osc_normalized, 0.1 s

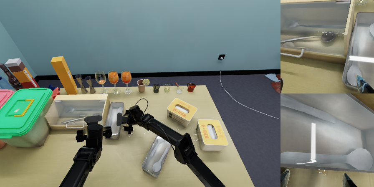R 509 183 26, 42 65 -63, 87 -9 48, 61. L 357 318 184, 81 29 -51, 21 -96 -20, 88. Camera -65 76 859, 71 -1 -71, -4 -100 -2

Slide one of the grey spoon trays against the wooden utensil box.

[0.001, 0.003, 0.000, -0.003, -0.006, 0.004, -0.42, 0.000, 0.000, 0.000, 0.000, 0.000, 0.000, -0.99]
